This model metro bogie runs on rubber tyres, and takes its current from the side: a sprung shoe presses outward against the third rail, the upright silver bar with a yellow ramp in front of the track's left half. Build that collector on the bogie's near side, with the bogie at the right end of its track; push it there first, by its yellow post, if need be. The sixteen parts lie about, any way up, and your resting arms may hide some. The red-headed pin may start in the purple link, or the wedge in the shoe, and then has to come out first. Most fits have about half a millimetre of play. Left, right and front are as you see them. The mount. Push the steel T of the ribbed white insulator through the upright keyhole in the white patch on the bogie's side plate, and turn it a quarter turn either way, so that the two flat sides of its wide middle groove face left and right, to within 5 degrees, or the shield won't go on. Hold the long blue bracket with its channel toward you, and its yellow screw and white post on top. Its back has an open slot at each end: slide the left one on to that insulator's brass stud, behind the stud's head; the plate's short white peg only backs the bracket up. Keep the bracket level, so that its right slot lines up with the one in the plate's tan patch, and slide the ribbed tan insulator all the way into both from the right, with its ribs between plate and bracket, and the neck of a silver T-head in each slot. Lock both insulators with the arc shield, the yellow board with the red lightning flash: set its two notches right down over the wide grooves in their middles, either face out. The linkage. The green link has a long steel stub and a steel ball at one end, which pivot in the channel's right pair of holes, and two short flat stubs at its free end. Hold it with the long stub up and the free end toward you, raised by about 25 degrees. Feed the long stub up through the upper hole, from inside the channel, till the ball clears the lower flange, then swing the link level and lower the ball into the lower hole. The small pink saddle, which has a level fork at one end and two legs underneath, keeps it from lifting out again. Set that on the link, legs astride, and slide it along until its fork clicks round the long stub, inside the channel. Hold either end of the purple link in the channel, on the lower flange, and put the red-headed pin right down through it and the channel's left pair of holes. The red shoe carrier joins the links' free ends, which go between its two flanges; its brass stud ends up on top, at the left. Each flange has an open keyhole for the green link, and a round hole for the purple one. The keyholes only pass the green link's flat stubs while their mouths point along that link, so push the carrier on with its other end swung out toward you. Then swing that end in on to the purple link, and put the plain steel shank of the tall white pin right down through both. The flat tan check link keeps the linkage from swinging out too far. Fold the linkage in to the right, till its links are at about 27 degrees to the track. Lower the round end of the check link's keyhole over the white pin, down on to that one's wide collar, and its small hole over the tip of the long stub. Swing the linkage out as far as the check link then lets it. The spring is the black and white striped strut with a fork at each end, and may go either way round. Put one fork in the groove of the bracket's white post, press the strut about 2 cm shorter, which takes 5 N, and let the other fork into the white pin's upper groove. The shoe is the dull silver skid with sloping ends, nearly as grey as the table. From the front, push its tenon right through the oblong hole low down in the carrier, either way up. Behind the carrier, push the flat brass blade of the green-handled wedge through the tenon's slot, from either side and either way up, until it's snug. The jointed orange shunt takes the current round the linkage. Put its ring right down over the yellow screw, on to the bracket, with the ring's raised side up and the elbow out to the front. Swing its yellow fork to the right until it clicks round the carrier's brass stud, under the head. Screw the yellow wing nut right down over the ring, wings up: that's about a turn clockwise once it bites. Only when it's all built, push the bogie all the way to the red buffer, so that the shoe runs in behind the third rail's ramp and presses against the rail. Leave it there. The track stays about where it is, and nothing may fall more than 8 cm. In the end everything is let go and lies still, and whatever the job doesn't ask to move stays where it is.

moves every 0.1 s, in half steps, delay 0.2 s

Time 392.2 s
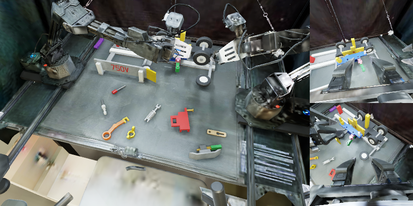C552 R555621395462570560586503551043 L517617411545544577587499450048

R419516530488546483492 L374544502495548514500
R392514538481558488500 L367562503493546516500
R382532551480562489500 L366580508495542517500
R385548559481560491500 L367590509493536519500
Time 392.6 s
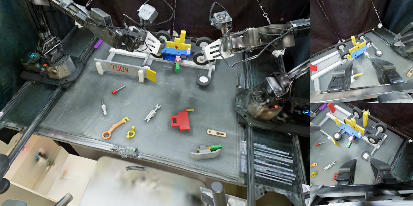C552 R543622398480578560595501530031 L497618412564549559568500427048

R405566565486554492500 L393584508496528518500
R421574566487548493500 L415576508498520517500
R459576555493528493500 L453550505500510511500
R493574545496514493500 L482528505500504506500
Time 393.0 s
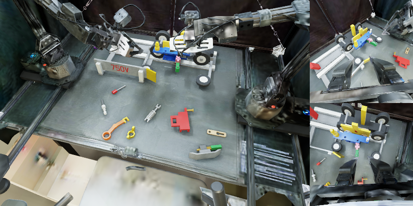C552 R525630408503585553600499497031 L478626414571556544553499415048

R496538524501504499500 L493524502503500506500
R490508510503500503500 L496530502503500508500
R494502503 L494534503504500510500
R497502503 L496532502504500510500
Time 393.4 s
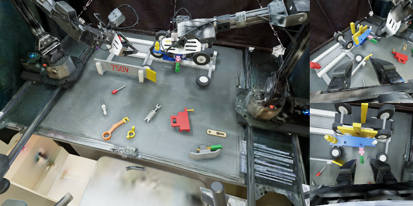C552 R522637413506586551600499491031 L476626414572555541552496414048

R499502501 L496534502504498510500
R500506503 L496534502504498510500
R500506503 L496536502504500510500
R501506501 L496536502504498510500
R503506503 L496536502504498510500
R500506503 L499534501504500510500
R501506501 L497536500504500510500
R501506501 L496536502504500510500
R501506501 L496534502504498510500
R501506501 L496534502504498510500
R503506500 L496536502504500510500
R504508501 L496536502504500510500
R503506500 L496534502504498510500
R504506501 L497534503504498510500
R501506501 L496534502504500510500
R503506500 L496536502504500510500
R501506501 L496536502504500510500
R501506501 L497534503506500508500
R501508501 L494536503506498508500
R501508501 L494536503504498510500
